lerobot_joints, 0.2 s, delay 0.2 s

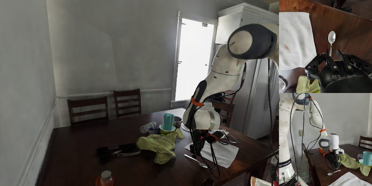R joints -14 21 -15 -146 27 165 -41, 361 -250 46, 0 0 -100, 23 97 0, 42. Camera 200 552 586, 59 -78 -21, -79 -61 3
{"j1.pos": -14.3, "j2.pos": 21.3, "j3.pos": -15.4, "j4.pos": -145.9, "j5.pos": 27.0, "j6.pos": 165.4, "j7.pos": -40.7, "grip.pos": 47}

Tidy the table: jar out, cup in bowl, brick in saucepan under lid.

{"j1.pos": -17.1, "j2.pos": 25.3, "j3.pos": -12.0, "j4.pos": -144.0, "j5.pos": 29.6, "j6.pos": 167.7, "j7.pos": -43.0, "grip.pos": 47}
